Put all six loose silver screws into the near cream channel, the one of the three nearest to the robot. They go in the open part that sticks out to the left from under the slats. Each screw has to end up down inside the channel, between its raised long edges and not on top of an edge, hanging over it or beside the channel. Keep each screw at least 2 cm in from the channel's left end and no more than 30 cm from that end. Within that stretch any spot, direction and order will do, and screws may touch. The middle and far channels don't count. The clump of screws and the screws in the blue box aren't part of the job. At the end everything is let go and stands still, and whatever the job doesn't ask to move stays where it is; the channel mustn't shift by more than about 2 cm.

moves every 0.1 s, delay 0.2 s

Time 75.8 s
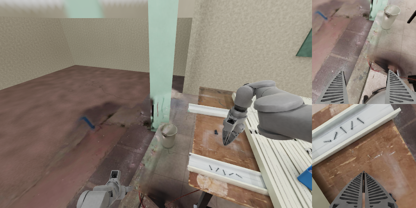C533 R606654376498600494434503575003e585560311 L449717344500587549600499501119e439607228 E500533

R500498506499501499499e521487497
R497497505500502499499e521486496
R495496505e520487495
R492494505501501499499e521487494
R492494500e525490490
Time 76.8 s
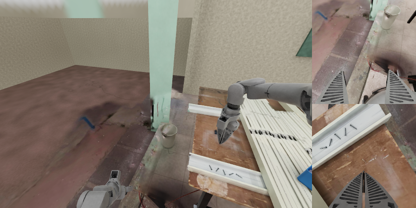C533 R598651376502600493437507578003e607547304 L449717344500587549600499501119e438607228 E500533

R487489485501501499499e519489485
R486489484e519490484
R486489482502501499499e518491483
R485489482503501500499e517491483
R486489481e515492483
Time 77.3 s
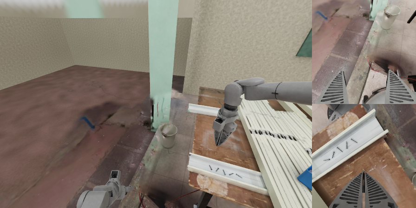C533 R590647369502600494439505579003e616542297 L449717344500587549600499501119e438607228 E500533

R486488483502500500499e513494485
R487488483502500500499e511495486
R488488484e510495487
R489489487502501500499e509496488
R491491489e507497490
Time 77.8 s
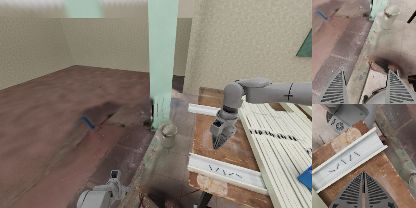C533 R581641359500600497439502579003e622539290 L449717344500587549600499501119e438607228 E500533

R494493491502500500499e506497491
R496494495e505498493
R498497497e503499496
Re501499498
R502499502
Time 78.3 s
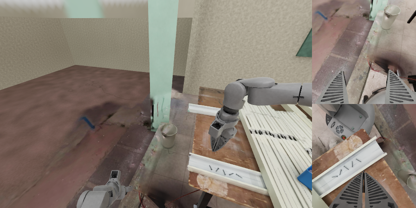C533 R577638354500600499440500580003e625538286 L449717344500587549600499501119e438607228 E500533

R503500502
R502500501
R502500501
R502501501
R502501500
R502501500
R502501501
R503501501
R502501501
R502501501
R502501501
R502501501
R498505498
R494509495
R483519489
R476527484e496498507
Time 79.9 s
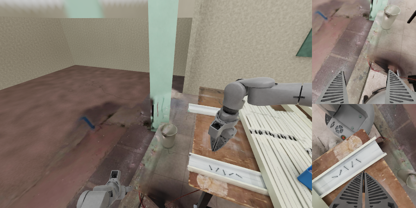C533 R576638354500600500440500580003e625538286 L449717344500587549600499501119e438607228 E500533

R479533484e495498509
R483527495
R490527497
R496529495
R500525497
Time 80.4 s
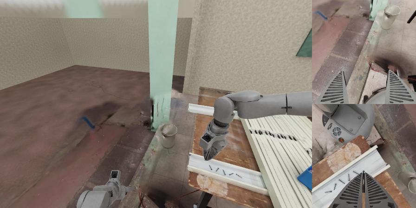C533 R568651349500600500440500580003e623539289 L449717344500587549600499501119e438607228 E500533

R500521498e496501505
R500514498e497497505
R499506502
R499502503501500500514
R500502500501500500513
